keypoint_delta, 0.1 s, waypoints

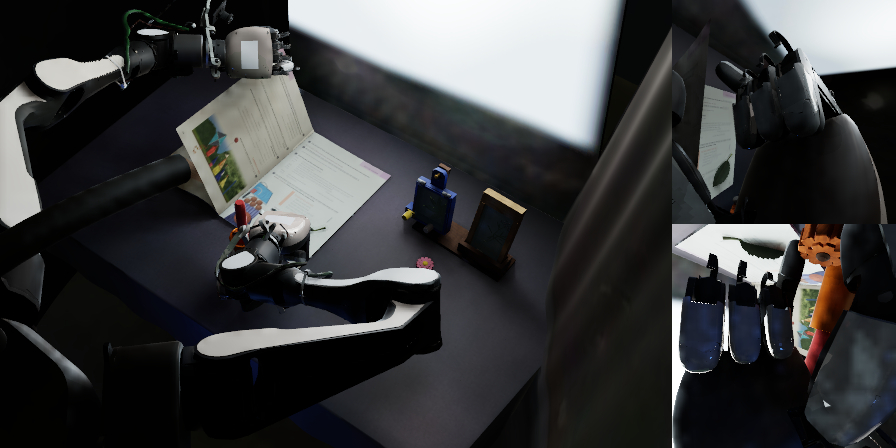R -113 1075 742, -41 89 19, -42 0 -91, 33, tips 22 97 75, 23 39 82, 9 71 10, 26 66 -2, 39 65 -17. L -124 938 1138, 33 91 26, 94 -30 -14, 28, tips 37 -90 76, 35 -33 80, 25 -66 19, 40 -65 2, 52 -63 -12. Camera 1119, 0 79 62, 100 0 0

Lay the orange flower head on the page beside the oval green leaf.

R502498502500500495503500503t500500500i500500500l500500500 L499500501497502499505500498t500499500i500501500
